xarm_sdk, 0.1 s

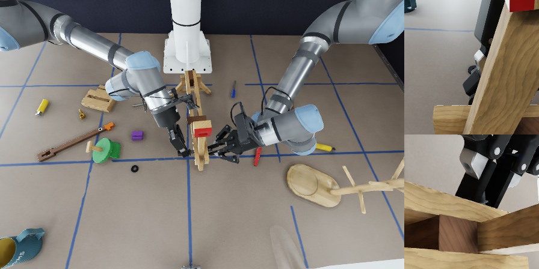R 620 -16 149, 66 36 -66, 70 3 71, 18. L 617 77 146, 5 -80 -60, -100 -6 0, 20. Camera 807 5 703, -41 7 -91, 6 100 5
right.set_servo_cartesian([619.9, -16.4, 148.8, 133.0, -13.7, 106.4])
right.set_gripper_position(179)
left.set_servo_cartesian([616.6, 77.0, 146.2, -179.7, -53.0, -86.6])
left.set_gripper_position(196)

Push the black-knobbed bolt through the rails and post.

right.set_servo_cartesian([620.8, -14.5, 150.2, 135.1, -13.9, 105.4])
right.set_gripper_position(3)
left.set_servo_cartesian([616.6, 76.9, 146.3, -179.7, -52.9, -86.6])
left.set_gripper_position(194)
